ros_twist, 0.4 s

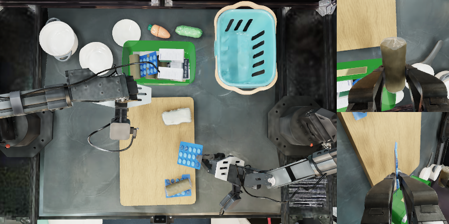R -95 -118 122, 12 71 -69, 11 68 72, 3. L 86 110 149, -1 15 -99, 1 99 15, 26. Camera 16 -9 868, 4 -2 -100, 0 -100 2

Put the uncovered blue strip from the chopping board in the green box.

right_twist: {linear: {x: 0.000, y: 0.000, z: -0.001}, angular: {x: 0.00, y: 0.00, z: 0.00}}
right_gripper: {position: 0.000}
left_twist: {linear: {x: 0.000, y: 0.000, z: 0.000}, angular: {x: 0.00, y: 0.00, z: 0.00}}
left_gripper: {position: 0.015}
